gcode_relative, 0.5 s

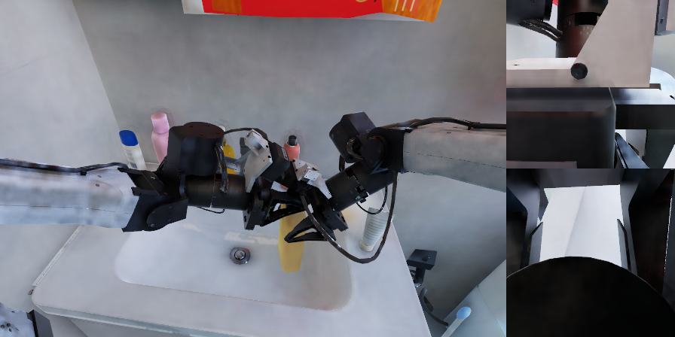R 243 -59 169, -13 76 -64, 99 17 0, 69. L 244 -67 228, 19 -95 -24, -98 -19 -1, 32. Camera -79 -21 554, 77 7 -63, 8 -100 0

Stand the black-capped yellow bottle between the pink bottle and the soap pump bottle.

T1 G91 G1 X-1.2 Y1.5 Z1.6 A0.8 B0.1 C0.6 S83.8
T2 G91 G1 X-0.8 Y-0.4 Z-2.0 A0.2 B0.3 C0.1 S19.1
